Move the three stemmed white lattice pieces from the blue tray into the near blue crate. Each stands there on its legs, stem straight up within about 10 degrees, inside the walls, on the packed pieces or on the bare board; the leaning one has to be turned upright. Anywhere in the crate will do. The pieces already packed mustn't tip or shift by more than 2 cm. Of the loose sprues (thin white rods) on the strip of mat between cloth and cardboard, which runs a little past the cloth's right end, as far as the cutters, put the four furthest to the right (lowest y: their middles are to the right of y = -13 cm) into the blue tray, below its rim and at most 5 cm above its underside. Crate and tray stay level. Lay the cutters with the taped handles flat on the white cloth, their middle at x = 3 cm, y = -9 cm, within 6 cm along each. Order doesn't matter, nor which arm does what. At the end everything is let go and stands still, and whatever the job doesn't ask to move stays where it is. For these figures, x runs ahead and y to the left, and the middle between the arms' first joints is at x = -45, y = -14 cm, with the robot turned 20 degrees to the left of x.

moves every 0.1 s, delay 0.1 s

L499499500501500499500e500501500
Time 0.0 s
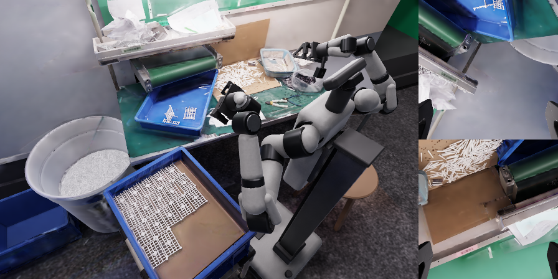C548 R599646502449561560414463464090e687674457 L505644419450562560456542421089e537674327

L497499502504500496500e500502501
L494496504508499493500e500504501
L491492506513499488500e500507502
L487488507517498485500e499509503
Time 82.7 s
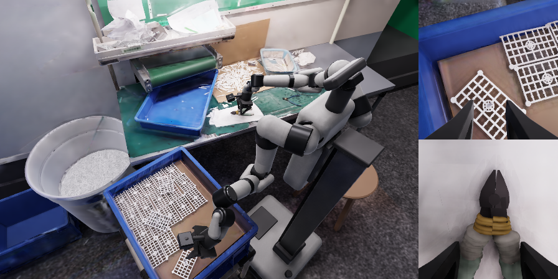C548 R543741516483598496480500598047e627671495 L479719314433571479469499595025e551713392

R500503500501500500523
R500503499500499500506
R500503499
R501502499
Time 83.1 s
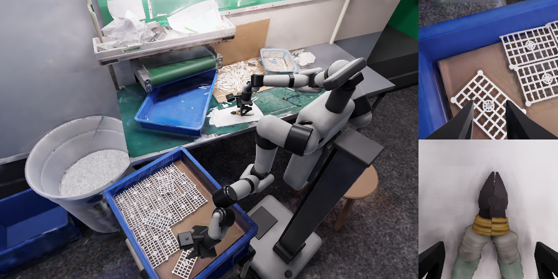C548 R542741516482598497479499598070e627671495 L479719314433571479469499595025e551713392

R501502499
R501502500
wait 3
R500496500
R500490500
R501482501
R501474503501499500500
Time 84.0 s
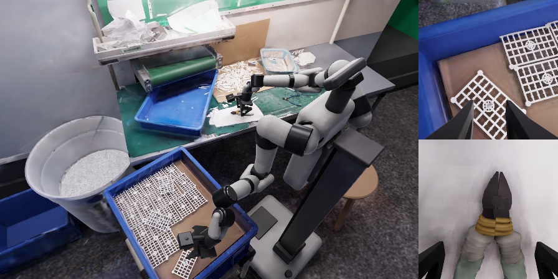C548 R543741516482598497479500598070e627670495 L479719314433571479469499595025e551713392

R503471509502497499500
R506473514503496498500
R510478523504494497500
R512482530505493497500
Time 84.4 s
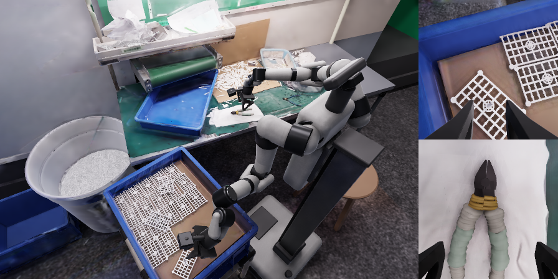C548 R544731519484599498474497597070e628663497 L479719314433571479469499595025e551713392

R515485536506493496500
R516486537507493496500
R514487533506493497500
R513488528505494497500
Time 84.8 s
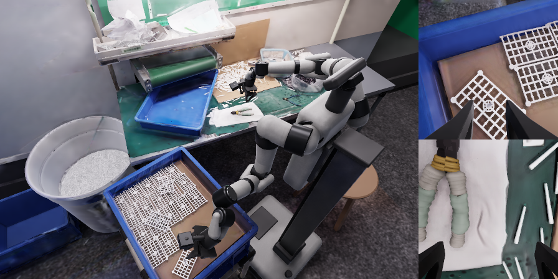C548 R548726531488599504464491593070e630654498 L479719314433571479469499595025e551713392

R512491523504495497500
R509493518503496497500
R508494515503497498500
R507495513502497498500
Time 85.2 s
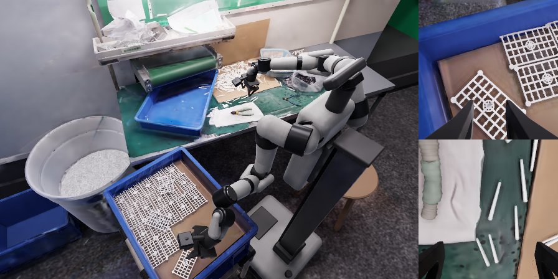C548 R551723539490599509457488589070e632650499 L479719314433571479469499595025e551713392

R506496511502498498500
R506496510
R504497506501499499500
R504496507
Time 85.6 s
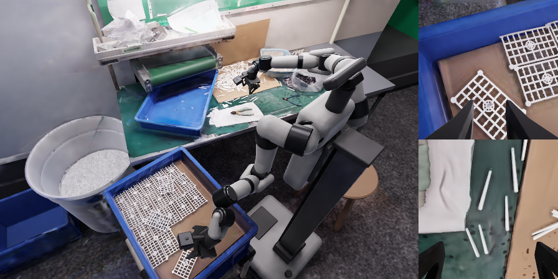C548 R553722542491599511454486588070e632649499 L479719314433571479469499595025e551713392

R504496508501498499500
R505495509502498499500
R505495508
R503497505
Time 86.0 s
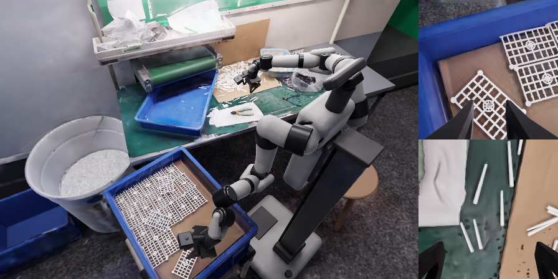C548 R554721544491599512452485586070e633648499 L479719314433571479469499595025e551713392

R502498503
R501498502
R501498502
R501498502
R501498501
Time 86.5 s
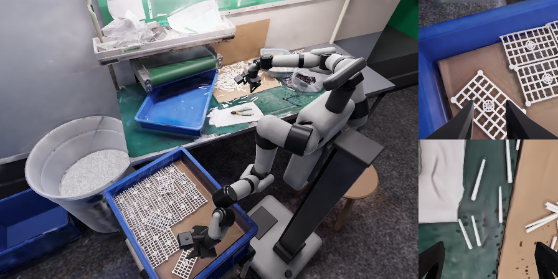C548 R554721545492599512452485586070e633648499 L479719314433571479469499595025e551713392

hold
hold
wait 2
R498503499499502499460
R497506499499504499460
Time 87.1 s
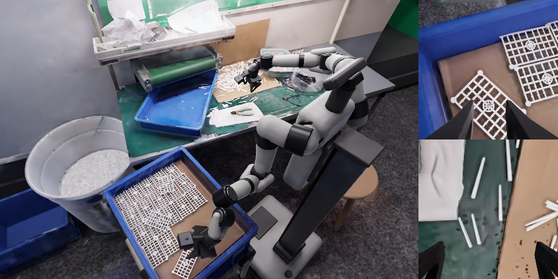C548 R555721545492599512452485587064e633648499 L479719314433571479469499595025e551713392

R493512497498507499460
R489517494497509500480
R488520493496510500500
R489521493496510500500
